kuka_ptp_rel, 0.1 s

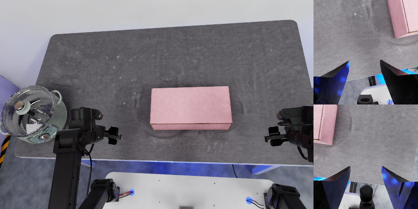R joints -7 57 54 -65 -4 -14, 215 -321 169, 39 2 -92, 12 -99 3, 60. L joints 5 58 56 -66 8 14, 215 302 165, 38 -9 -92, -18 -98 3, 59. Camera -13 2 944, 40 14 -91, 4 -99 -13

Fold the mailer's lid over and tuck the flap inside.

R: PTP_REL {A1 -0.21, A2 -0.17, A3 -0.11, A4 0.01, A5 -0.23, A6 -0.01}
R: GRIP(59.7)
L: PTP_REL {A1 -0.01, A2 0.06, A3 0.01, A4 -0.09, A5 0.19, A6 0.10}
L: GRIP(59.7)
